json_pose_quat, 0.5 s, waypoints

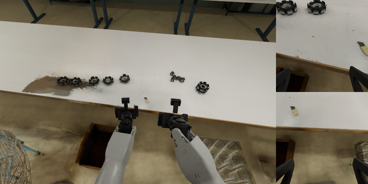R 479 -104 193, 64 -6 -77, -11 -99 -1, 89. L 599 135 92, 86 7 -50, 8 -100 0, 89. Base. Head 0 53. Camera 158 58 836, 60 1 -80, 1 -100 -1
{"right": {"position": [0.479, -0.104, 0.193], "rotation": [0.014, 0.939, -0.052, 0.340], "gripper": 0.089}, "left": {"position": [0.599, 0.135, 0.092], "rotation": [0.020, -0.866, -0.037, -0.498], "gripper": 0.089}, "base": [0.000, 0.000, 0.000], "head": [0.000, 0.918]}

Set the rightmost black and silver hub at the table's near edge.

{"left": {"position": [0.599, 0.134, 0.092]}, "base": [0.024, -0.004, 0.000]}
